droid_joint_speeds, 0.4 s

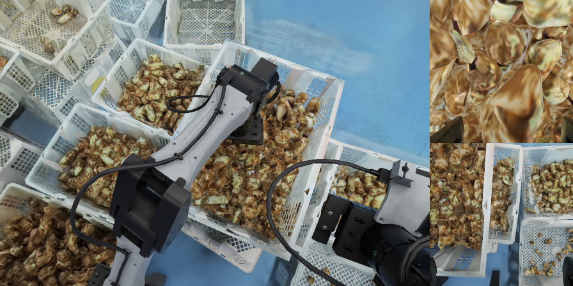R joints -12 77 98 -84 -5 -10, 272 -191 687, 47 0 -88, -1 -100 0, 98. L joints -16 127 114 -75 0 -31, 421 36 472, 2 0 -100, 28 -96 1, 73. Camera 160 3 1119, 34 11 -93, 33 -94 1

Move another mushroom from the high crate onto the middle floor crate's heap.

[0.00, 0.00, 0.00, 0.00, 0.00, 0.00, 0.00, 0.00, 0.00, 0.00, 0.00, 0.00, 0.00, 0.34]
